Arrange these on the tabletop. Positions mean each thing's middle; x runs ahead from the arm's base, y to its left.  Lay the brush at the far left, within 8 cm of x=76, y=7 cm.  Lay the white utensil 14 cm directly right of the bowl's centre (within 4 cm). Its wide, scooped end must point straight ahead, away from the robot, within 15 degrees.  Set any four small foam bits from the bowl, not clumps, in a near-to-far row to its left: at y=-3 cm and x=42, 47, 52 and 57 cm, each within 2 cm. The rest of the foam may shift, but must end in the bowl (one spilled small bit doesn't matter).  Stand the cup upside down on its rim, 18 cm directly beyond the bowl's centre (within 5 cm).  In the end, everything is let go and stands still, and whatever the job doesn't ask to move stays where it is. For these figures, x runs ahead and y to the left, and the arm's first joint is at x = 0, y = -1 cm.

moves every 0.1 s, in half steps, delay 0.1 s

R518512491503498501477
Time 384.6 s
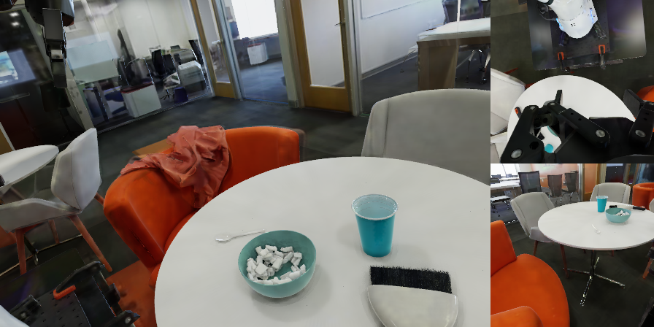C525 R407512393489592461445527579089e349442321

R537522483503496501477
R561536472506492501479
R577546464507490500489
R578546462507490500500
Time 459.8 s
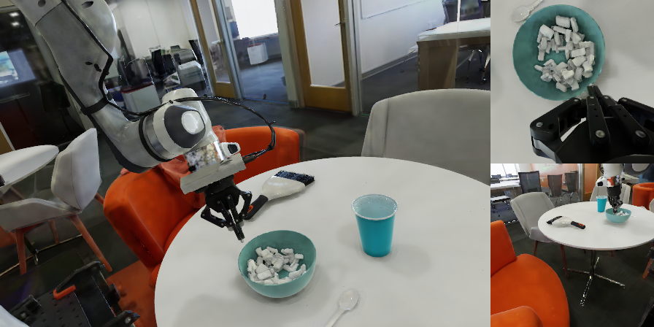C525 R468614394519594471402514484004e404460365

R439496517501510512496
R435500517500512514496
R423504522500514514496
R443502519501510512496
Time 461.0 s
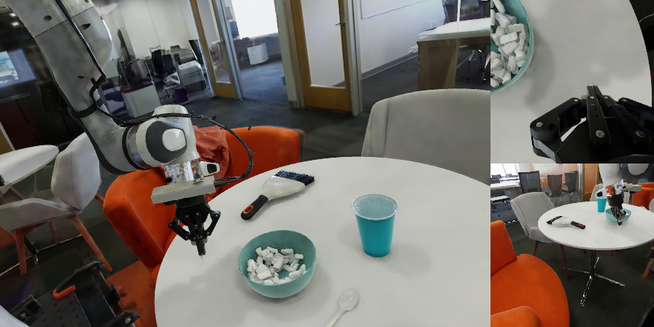C525 R444623396500594467400497493004e404463368

R524554501506504494496
R526548502506504494496
R528542506504502492496
R528540506504502492496
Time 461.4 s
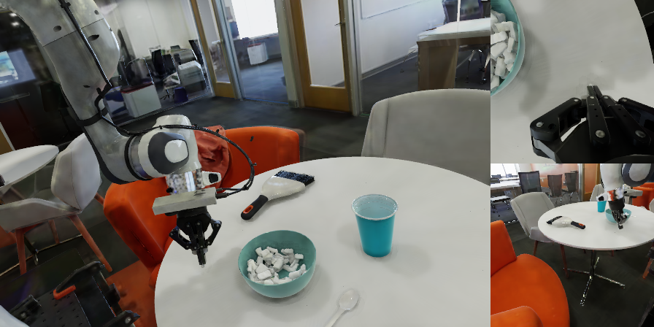C525 R443629394499595468400496494003e407466370

R529540507504502492496
R529540507504502492496
R529536507504502492496
R528532510504502492496
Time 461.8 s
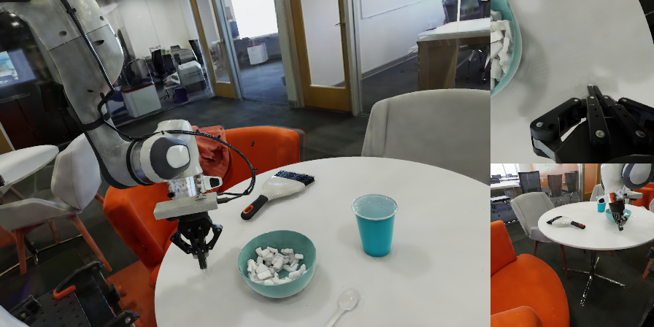C525 R443631393499595468400496494003e408467371

R528526510504502492496
R528524510504502492514
R528522510504502492511
R527522511504502492511
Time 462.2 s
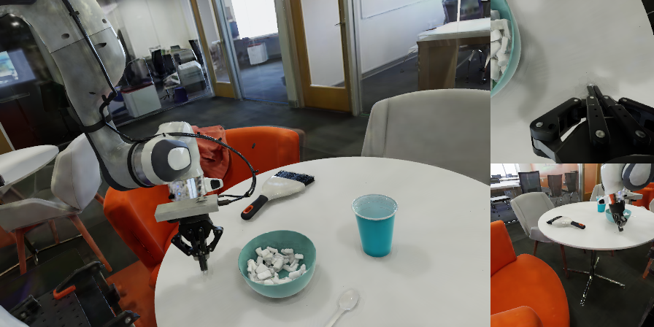C525 R443632393498595468400496494008e408468372

R527522511504502492500
R527522511504502492500
R527522511504502492500
R527522511504502492500
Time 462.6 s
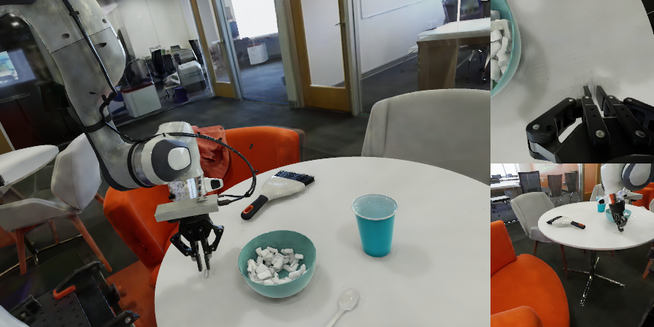C525 R444632394499595468400497494015e409468372

R523520509503502493500
R515516504
R508508504
R505502504
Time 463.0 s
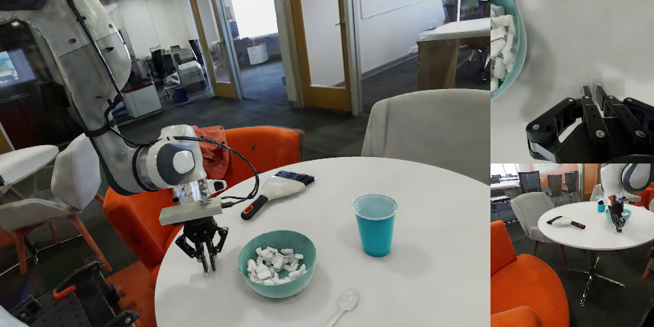C525 R446635394501595469400500495015e410470373

R502500503
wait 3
R501480509
R501460516
R499426524
R497394531
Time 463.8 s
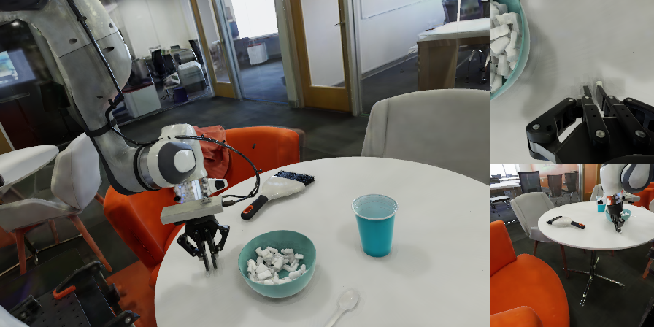C525 R448633396502595470400501495015e409468372

R520376516503500493500
R543370500509500484500
R559402470513500480500
R564436445513500477500
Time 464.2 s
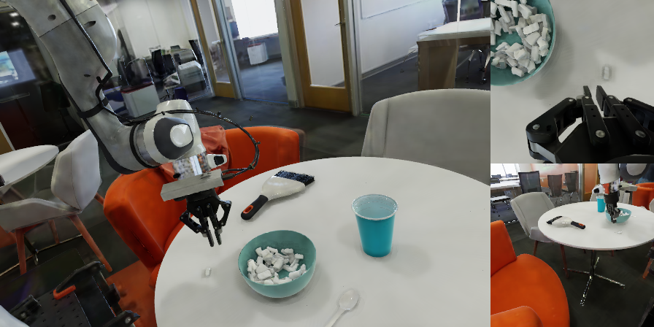C525 R456618401510596474401509495015e405462367

R563466439516502477500
R561484443516502477500
R561488450518500476500
R562490459518500476500
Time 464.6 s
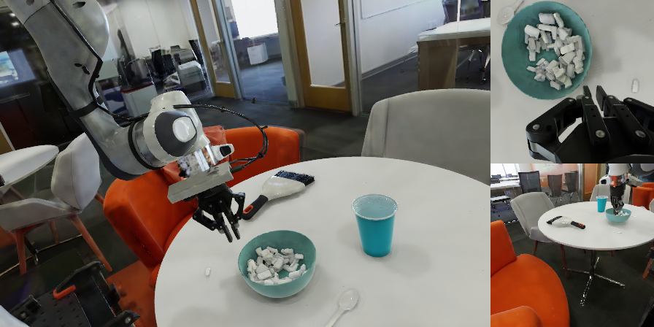C525 R469614392524596483403524496015e404459364

R564494460519500475500
R568498462521500477500
R571502462519500478500
R577516468516500477500
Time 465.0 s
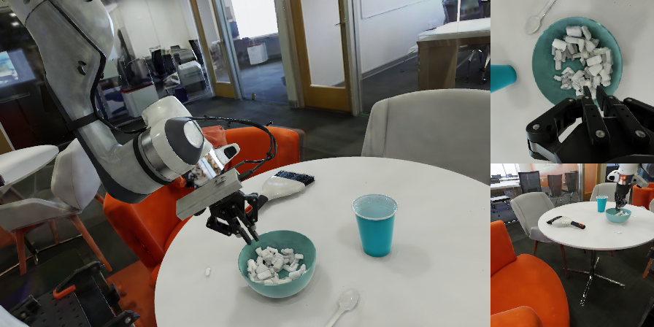C525 R480612385536593494407536500015e403464370

R584530478513500480500
R580540487508498480500e500632627
R572550496504498485500
R560550496502498489500
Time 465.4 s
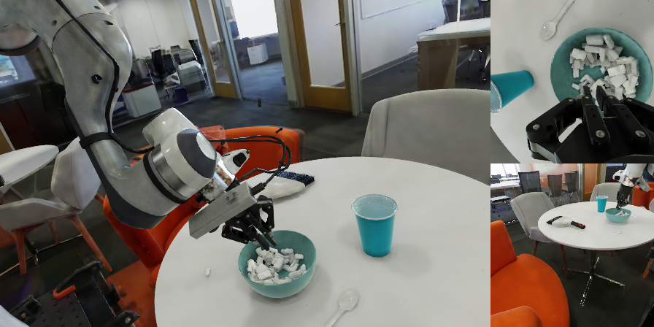C525 R489616382543590500410543504015e403476385

R550542496500498493500
R544530497501498494500
R538522499502498496500
R532520501e532514486
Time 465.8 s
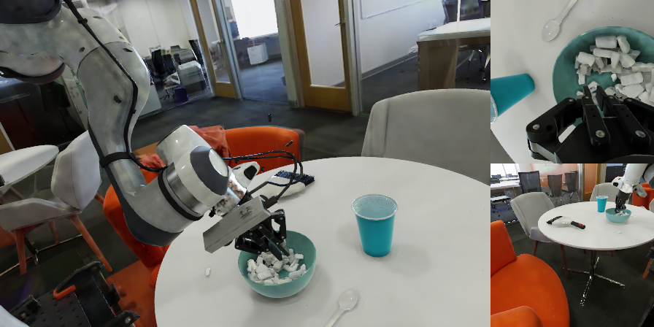C525 R494622381546589499411546502015e405486390

R528520503e531506482
R524518503
R523516502
R522514500
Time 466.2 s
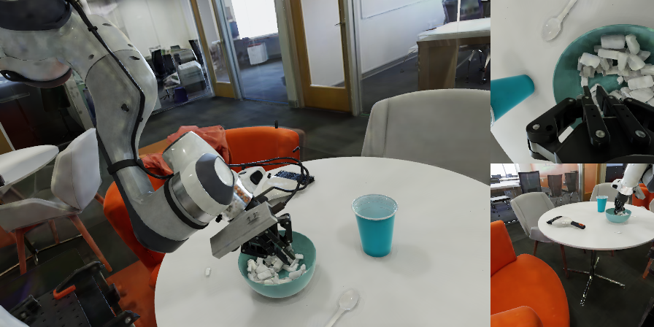C525 R496625381546589500411546503015e408489390

R518510502
R516508502
R513504501
R513502501e513492484
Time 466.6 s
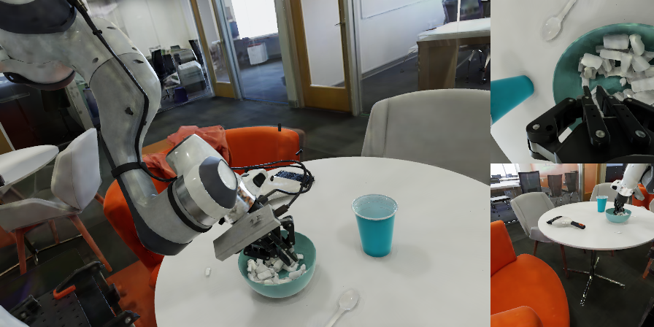C525 R496626381546589500411546503015e409490390

R513500501e513490484
R512500499
R511498498
R511496498
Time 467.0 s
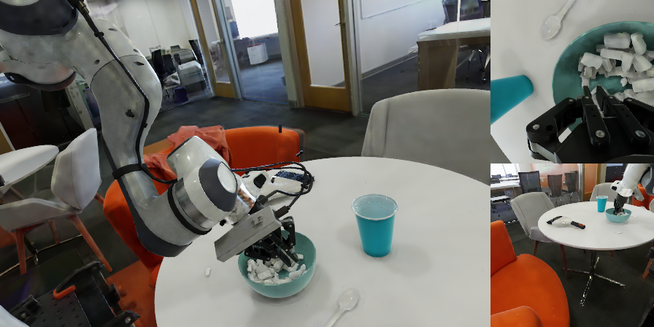C525 R497627381546589500411546502015e409490389

R511496498
R510496501
R507496500
R504494499
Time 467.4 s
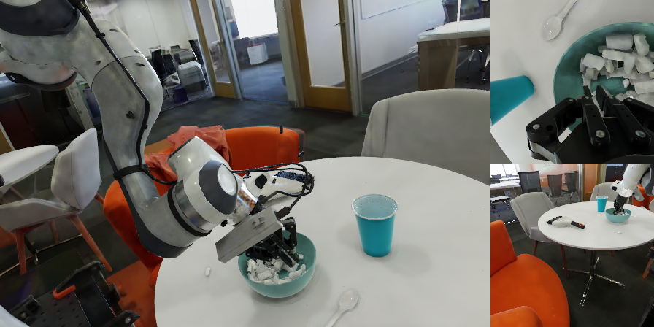C525 R498627381546589501411546503015e410490389

R503492501
R501492502
R502492503
R501494502
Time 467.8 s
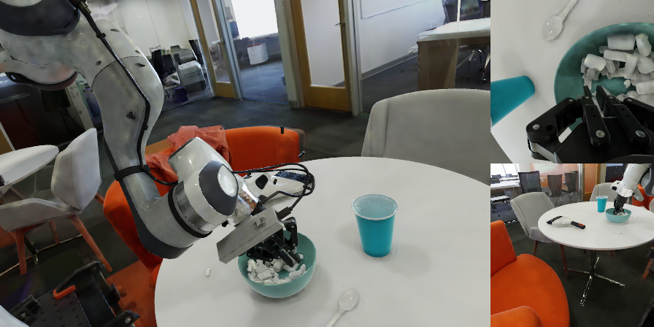C525 R498627381546589501411546503015e410490389

R502494499
R501496497
R501496497
R499496498
R499496498
R500496500
R500496500
R499496498
R501496497
R501496497
R506504498
R512514499
R512514499
R515518497
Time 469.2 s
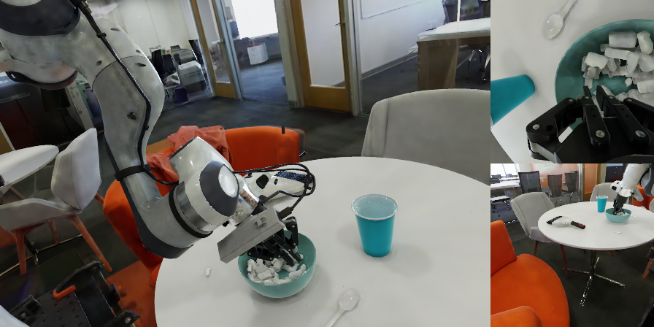C525 R498627382546589502411546503015e411490388

R516522494
R516524494
R514522496
R512524497
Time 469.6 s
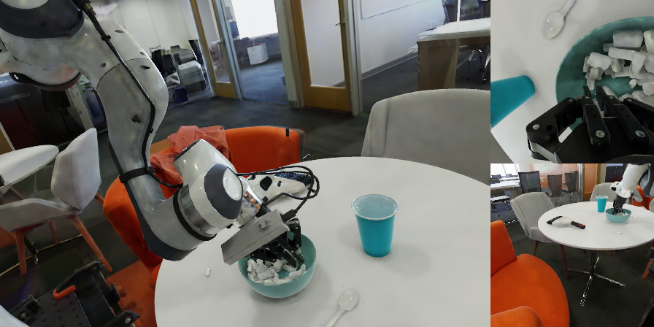C525 R500629382546589502411546503015e413491387

R512524497e514512496
R514526496e516514492
R511522495
R507516493
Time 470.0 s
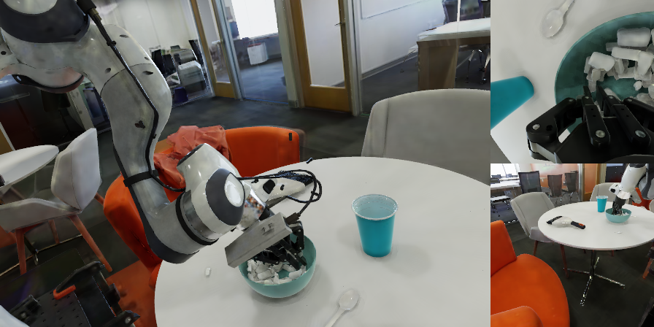C525 R501631382546589502411546503015e414493387

R507510493
R506510494
R504510495
R502510496
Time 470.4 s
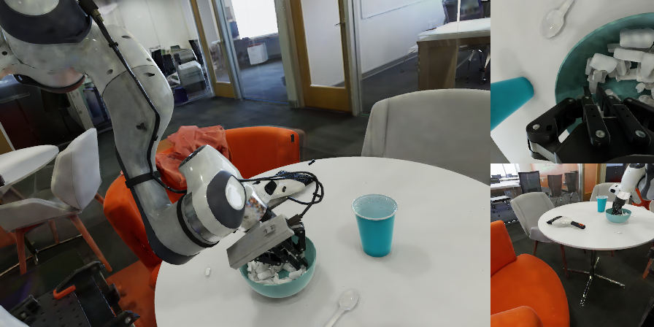C525 R501632382546589502411546503015e415493386

R501510494
R503510493
R503510493
R503510493
R503510493
R503510493
R502508496
R501506497
hold
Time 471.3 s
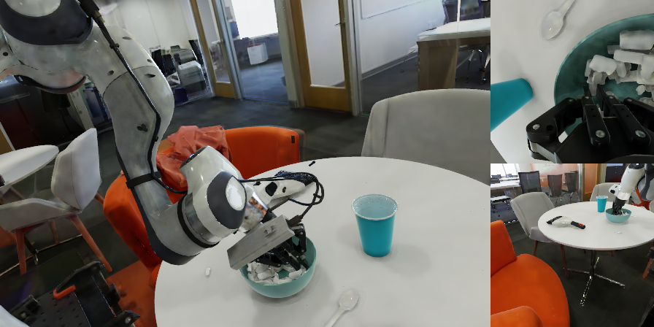C525 R502633381546589501411546503015e415493386

hold
hold
hold
R500500500499500498485
R500500500499500498485
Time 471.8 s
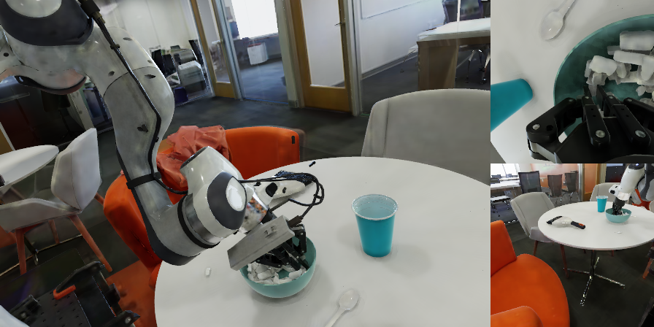C525 R502633381546589501411546503014e415494386

R500500500499500498487
R500500500500500500491
R500500500500500500491
R500500500500500500491
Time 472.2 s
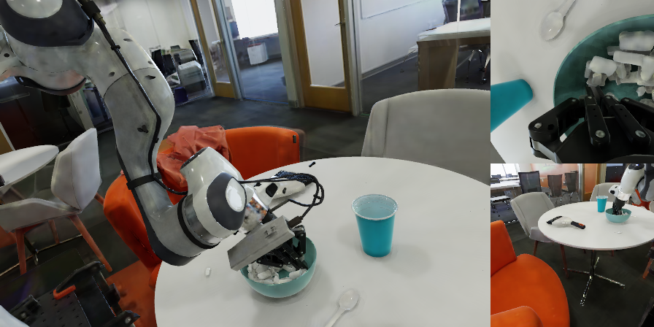C525 R502633381546589501411546503008e415493387

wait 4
R492484503
R484470508
R471444507
R457420504
R444404499
R435400493
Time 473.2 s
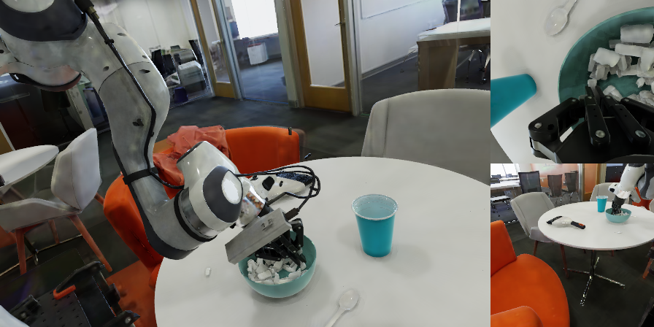C525 R501628383548588501412548502008e412490387

R436412490
R439426488
R451448487
R461466488
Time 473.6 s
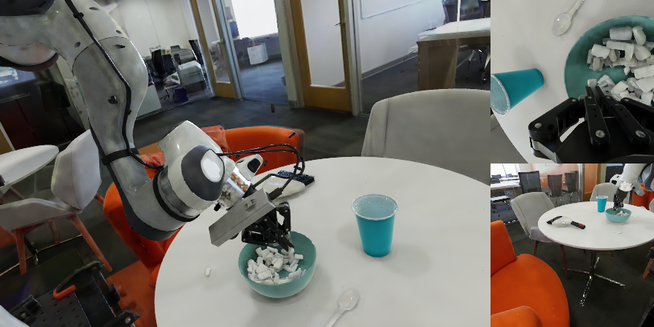C525 R496618383548588501412548503008e406481386

R469478489
R475484491
R478486493
R482486495
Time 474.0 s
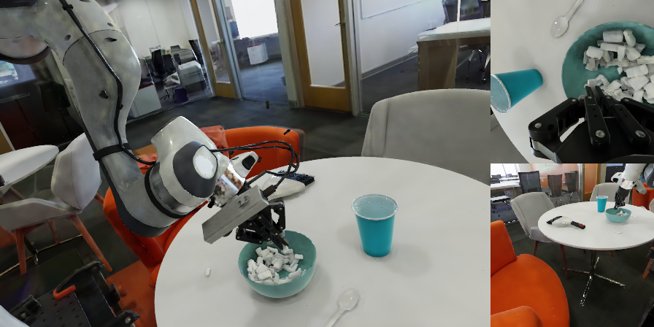C525 R494616383547588500412547503008e405477385

R489488498e496476483
R492490498e498482487
R494492499
R496496501
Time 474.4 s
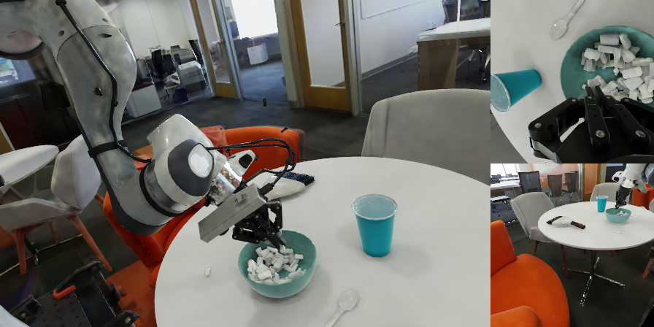C525 R492615382547588500412547502008e404475384

R497498502
R498498504
R498498504
R498498504
R498498504
R498498504
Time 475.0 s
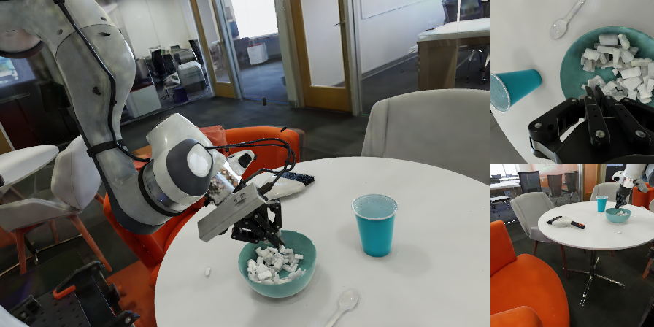C525 R492614382547588500412547502008e404475383

hold
hold
hold
hold
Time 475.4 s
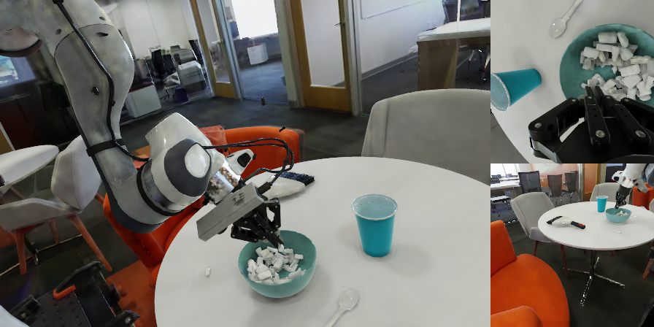C525 R492614382547589500412547503008e403474383

hold
hold
hold
hold
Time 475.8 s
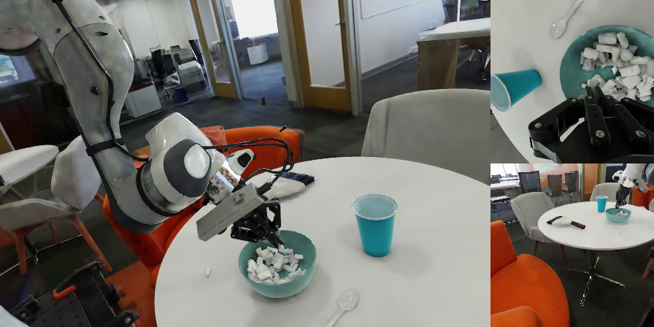C525 R492614382546589500411546503008e404473382

hold
R485500510499496506492
R472500519498492511491
R448496534494486521492
R432490543494482528491
R453480534496486519491
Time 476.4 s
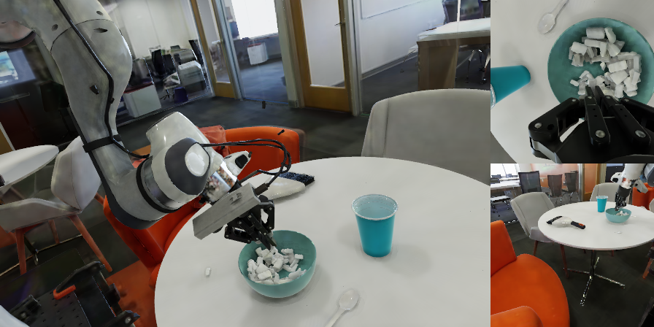C525 R485617385539592500408539499008e405470377

R458472535498486518491e525440385
R450478533497484521492
R440492533497484524491
R429496535496482527492
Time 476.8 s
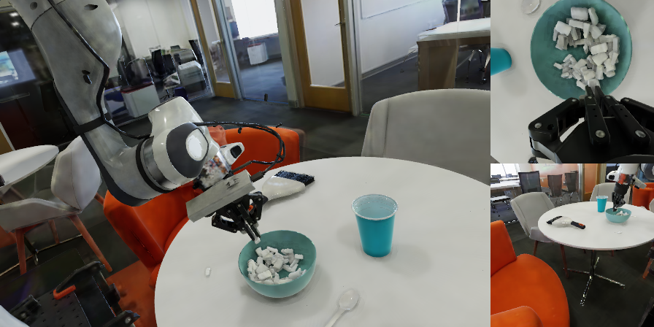C525 R478613393529596501405529491008e409461361

R419502534497482531492
R418508533497486528492
R416520536498486530492
R414532538498484530492
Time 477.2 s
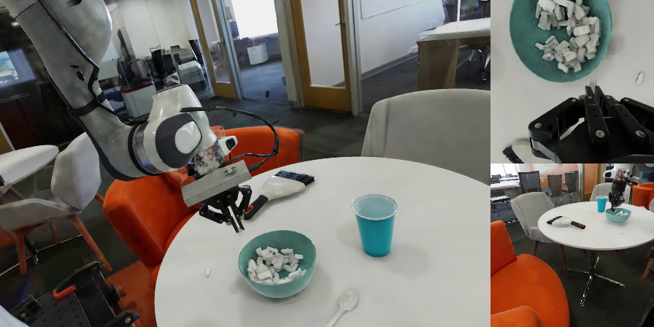C525 R467611399514599501403514480008e411458350

R421536536500486529492
R441564530500490522492
R461586521501496516492
R472602516502500513492
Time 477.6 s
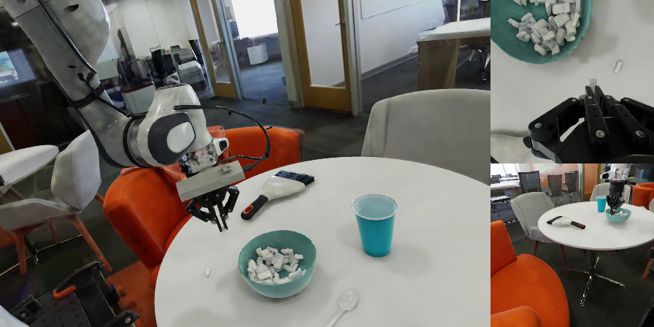C525 R457615403503600500404503472008e413459348

R487588516503502508492
R498582518
R505576518
R507572517
